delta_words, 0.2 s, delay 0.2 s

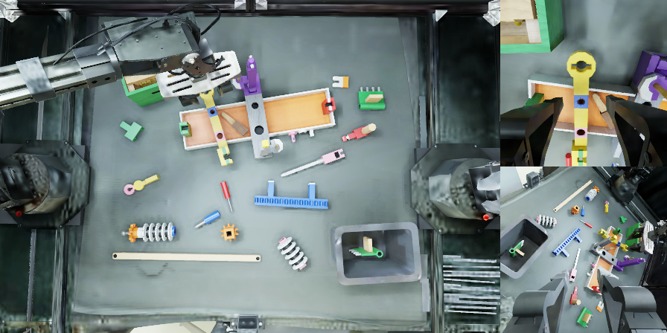R 296 376 -8, -70 71 -2, -51 -48 72, 32. L -93 637 197, 1 100 1, 95 -1 31, 45. Camera 717, 0 100 7, 100 0 0

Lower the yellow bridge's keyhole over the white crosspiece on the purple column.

R left 10 down 4 away 2 cw 1 tipright 2 close 1 L left 2 down 15 near 2 tipaway 0 open 1
